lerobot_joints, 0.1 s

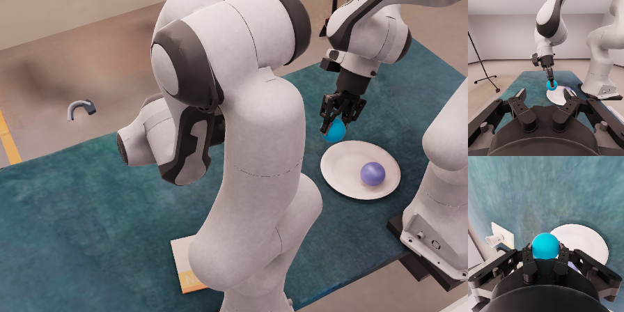R joints 13 -10 -14 -163 36 135 -78, 303 -174 121, -18 46 -87, -1 -89 -46, 49. L joints 13 -1 -10 -158 -83 99 112, 339 32 224, 0 -98 -20, -100 0 -1, 85. Camera -459 564 1118, 59 -35 -73, -51 -86 0
{"right_j1.pos": 12.9, "right_j2.pos": -9.8, "right_j3.pos": -13.8, "right_j4.pos": -162.5, "right_j5.pos": 36.3, "right_j6.pos": 134.8, "right_j7.pos": -77.5, "right_grip.pos": 57, "left_j1.pos": 12.8, "left_j2.pos": -1.1, "left_j3.pos": -9.8, "left_j4.pos": -157.6, "left_j5.pos": -82.6, "left_j6.pos": 99.2, "left_j7.pos": 111.5, "left_grip.pos": 100}

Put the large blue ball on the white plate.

{"right_j1.pos": 11.2, "right_j2.pos": -7.0, "right_j3.pos": -14.1, "right_j4.pos": -162.4, "right_j5.pos": 31.8, "right_j6.pos": 136.1, "right_j7.pos": -76.8, "right_grip.pos": 10, "left_j1.pos": 12.9, "left_j2.pos": -0.8, "left_j3.pos": -9.7, "left_j4.pos": -157.4, "left_j5.pos": -82.3, "left_j6.pos": 99.4, "left_j7.pos": 111.6, "left_grip.pos": 100}
